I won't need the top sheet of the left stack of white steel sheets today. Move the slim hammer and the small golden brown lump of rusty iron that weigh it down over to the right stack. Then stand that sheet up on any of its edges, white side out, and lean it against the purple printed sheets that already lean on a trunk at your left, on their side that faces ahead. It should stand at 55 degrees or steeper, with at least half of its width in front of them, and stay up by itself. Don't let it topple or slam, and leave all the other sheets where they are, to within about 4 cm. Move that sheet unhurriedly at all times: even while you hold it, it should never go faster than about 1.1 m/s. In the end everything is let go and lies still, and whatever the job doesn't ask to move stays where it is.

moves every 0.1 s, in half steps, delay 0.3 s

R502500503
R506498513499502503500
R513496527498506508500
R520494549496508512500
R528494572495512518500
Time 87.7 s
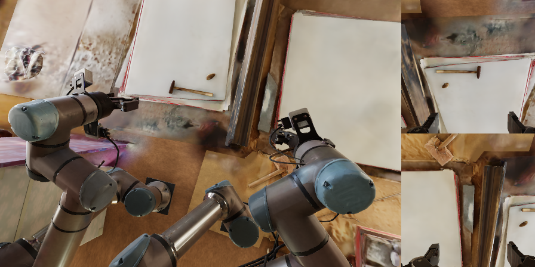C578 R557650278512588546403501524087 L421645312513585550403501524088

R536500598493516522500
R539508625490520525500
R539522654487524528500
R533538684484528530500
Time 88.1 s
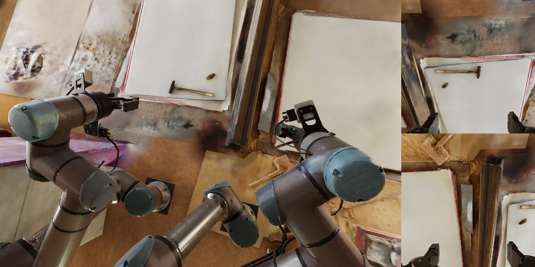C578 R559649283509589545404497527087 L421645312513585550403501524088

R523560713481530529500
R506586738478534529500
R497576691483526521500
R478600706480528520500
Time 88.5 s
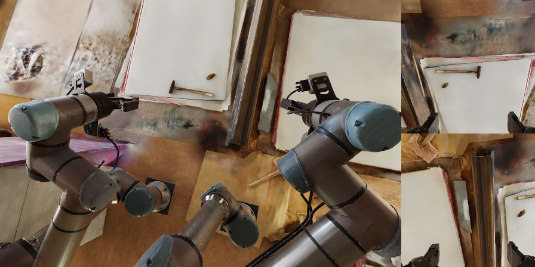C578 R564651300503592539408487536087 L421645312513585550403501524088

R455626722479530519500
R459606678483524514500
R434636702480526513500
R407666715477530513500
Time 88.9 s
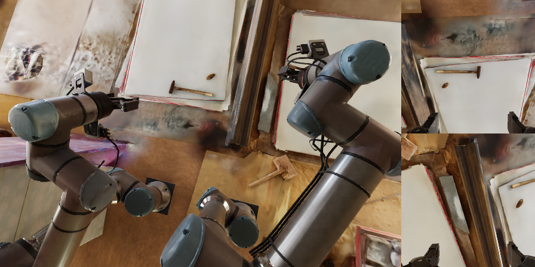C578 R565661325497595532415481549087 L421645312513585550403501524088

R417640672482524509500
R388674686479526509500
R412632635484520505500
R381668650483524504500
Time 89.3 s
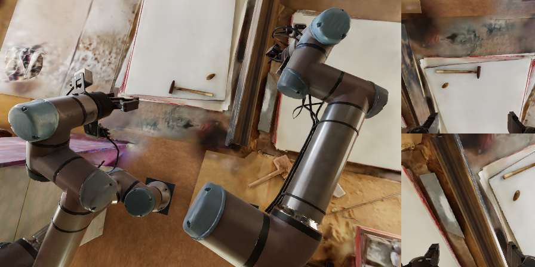C578 R558676349495597524422481560087 L421645312513585550403501524088

R349704657481526503500
R370672626484522501500
R342704628483524499500
R379652589487518499500
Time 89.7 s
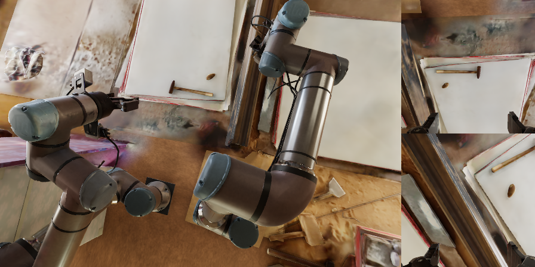C578 R546695368494598517429484568087 L421645312513585550403501524088

R354682591486520500500
R331706585484522498500
R361670565489518498500
R345688559488520496500
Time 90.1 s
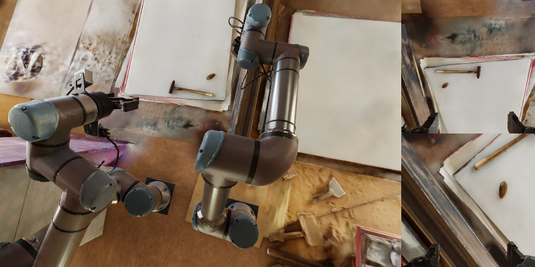C578 R529717383495599511436489576087 L421645312513585550403501524088

R340692548489520495500
R373652533491516497500
R371654525491514494500
R381644516492514496500
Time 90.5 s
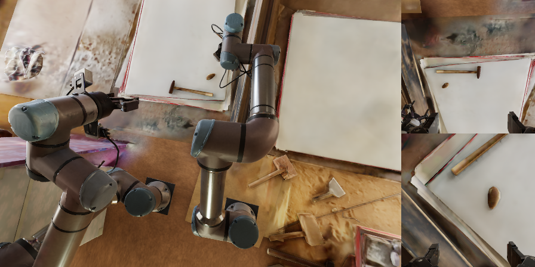C578 R511739392496600505442493582087 L421645312513585550403501524088

R392632511492512496500
R413606507495510496500
R440572504496506498500
R463544503
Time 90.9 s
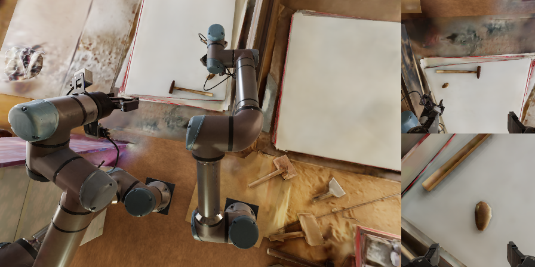C578 R496757396499600502448498585087 L421645312513585550403501524088

R479524502
R489512502
R496508501
R497504499
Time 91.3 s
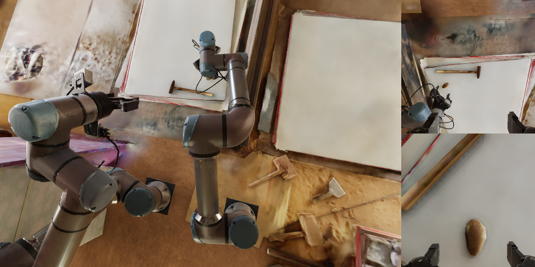C578 R487767396500600500451500587087 L421645312513585550403501524088

hold
hold
hold
hold
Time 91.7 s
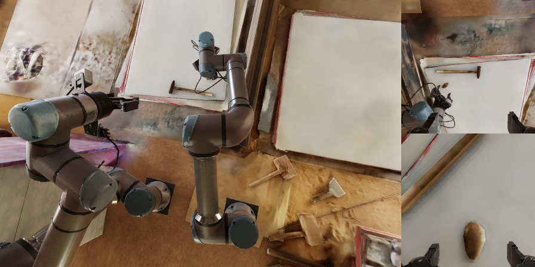C578 R487769396500600500451500587087 L421645312513585550403501524088

hold
R500502500500500500479
R500504500500502500479
R500506500500502500479
R500508500
R500510500500502500492
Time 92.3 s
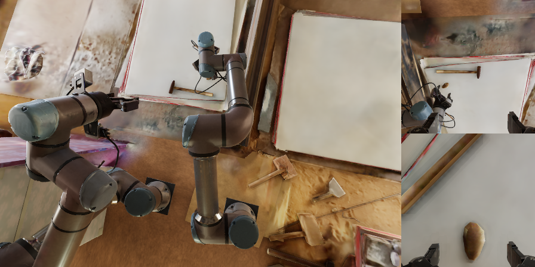C578 R486769396500600500451500587087 L421645312513585550403501524088

R500510500
R499510498
R497510499
R497510499
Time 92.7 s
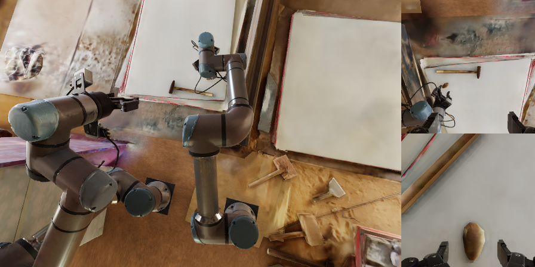C578 R486769396500600500451500587066 L421645312513585550403501524088

R497510499
R500508500
R500508500
R500508500
